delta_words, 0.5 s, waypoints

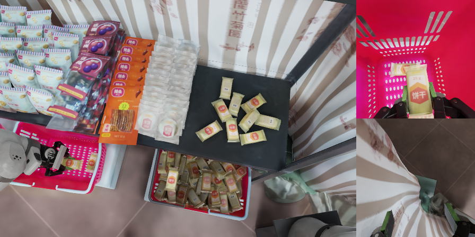R 557 507 279, -7 89 45, 98 -1 19, 88. L -439 1070 179, 47 88 -9, -13 -3 -99, 37. Camera 1320, 0 94 33, 100 0 0

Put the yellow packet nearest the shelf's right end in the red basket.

L left 19 down 105 near 2 tipaway 0 close 37
